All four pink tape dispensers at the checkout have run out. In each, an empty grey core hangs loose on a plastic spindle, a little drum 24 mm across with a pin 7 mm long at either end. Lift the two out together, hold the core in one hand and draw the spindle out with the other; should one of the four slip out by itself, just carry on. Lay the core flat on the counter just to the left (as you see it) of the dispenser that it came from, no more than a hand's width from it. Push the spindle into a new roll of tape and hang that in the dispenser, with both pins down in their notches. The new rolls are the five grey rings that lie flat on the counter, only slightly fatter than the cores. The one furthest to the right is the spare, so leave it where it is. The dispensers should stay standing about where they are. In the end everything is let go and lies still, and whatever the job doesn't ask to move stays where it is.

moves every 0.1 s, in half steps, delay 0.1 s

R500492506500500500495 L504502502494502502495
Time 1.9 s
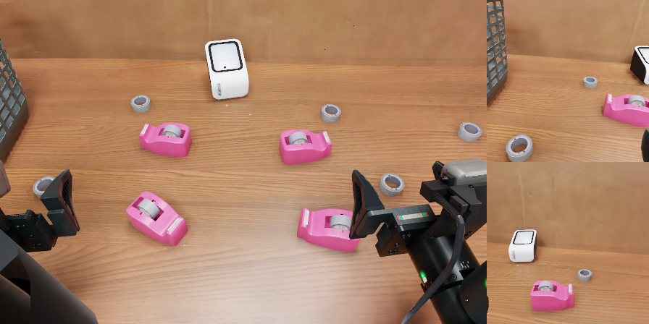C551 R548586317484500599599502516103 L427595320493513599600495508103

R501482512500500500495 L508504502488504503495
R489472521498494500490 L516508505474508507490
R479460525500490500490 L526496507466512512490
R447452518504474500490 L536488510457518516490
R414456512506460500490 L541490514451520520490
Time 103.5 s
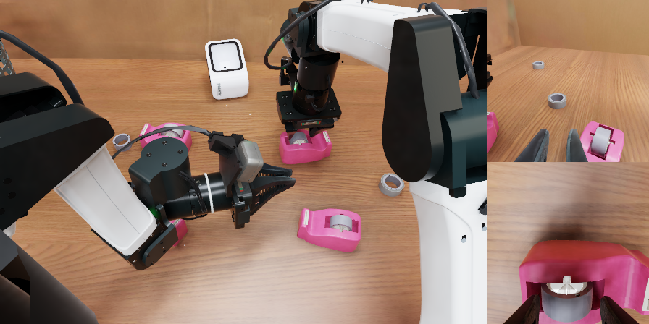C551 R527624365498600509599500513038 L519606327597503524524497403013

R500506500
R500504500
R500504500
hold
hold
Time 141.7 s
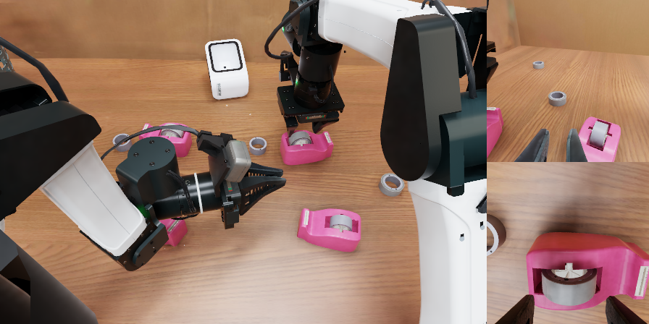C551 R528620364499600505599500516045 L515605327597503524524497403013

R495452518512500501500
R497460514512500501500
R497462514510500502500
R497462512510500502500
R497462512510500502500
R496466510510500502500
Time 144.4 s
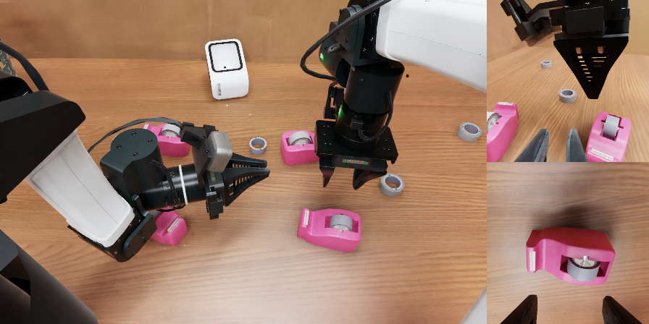C551 R537609324497599484599501487041 L509604330597502525525497403013

R509554472488514499500
R509552480490510498500
R507544482490508498500
R507536482490506498500
R505532482488506499500
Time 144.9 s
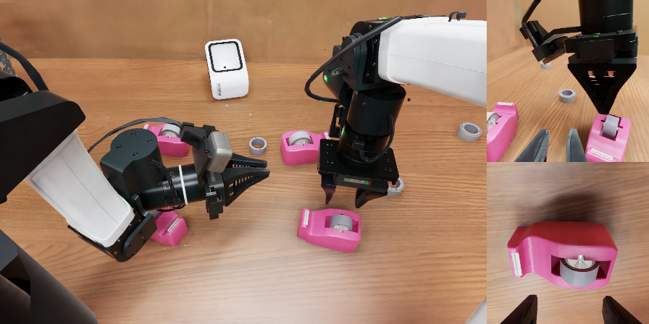C551 R538615321496598482598501482041 L509604330597502525525497403013

R505530482488506499500
R505528480488506499500
R505528480488506499500
R503528480488506499500
R503524486490504498500
R502518492494502498500
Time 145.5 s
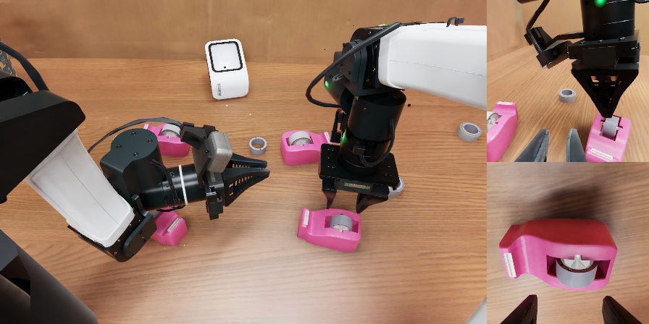C551 R538617319496598480598501481041 L509605330597502525525497403013

R502512494
R500506496
R500502500
hold
hold
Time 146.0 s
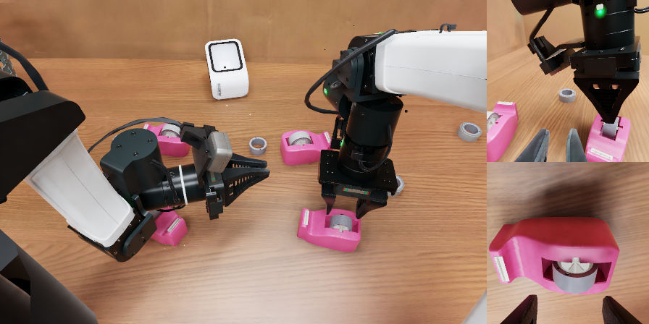C551 R539619318496597478598500480041 L509605330597502525525497403013

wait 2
R502500500
R502500498500500500500
R506504496
R510508494500502500500
R510514492
R508516492
R504518494
R504520496
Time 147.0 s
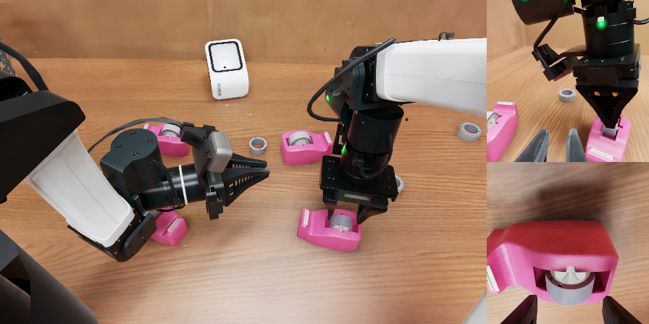C551 R539622318496597478598500479041 L509605330597502525525497403013

R504520498
R504520496
R504518498
R502514500
R502508500
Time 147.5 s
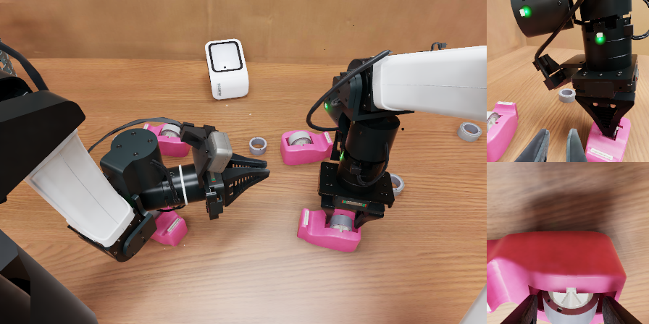C551 R539626318495598479598500479041 L509605330597502525525497403013

R504504498
R504502498
R504502498
R502502498
R502502498
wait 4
R500500500500500500495
R500500498500500500495
R500500498500500500490
